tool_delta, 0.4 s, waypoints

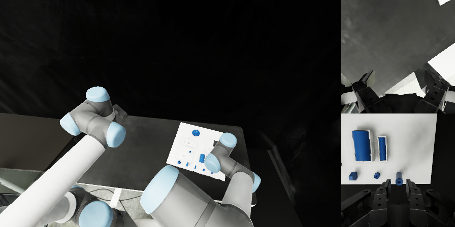R 291 879 418, 0 100 0, 95 0 -30, 27. L -273 657 472, 0 100 3, 71 2 -70, 85. Camera 964, 2 71 70, 100 -3 0

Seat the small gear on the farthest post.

R500407475500500500501 L500500500
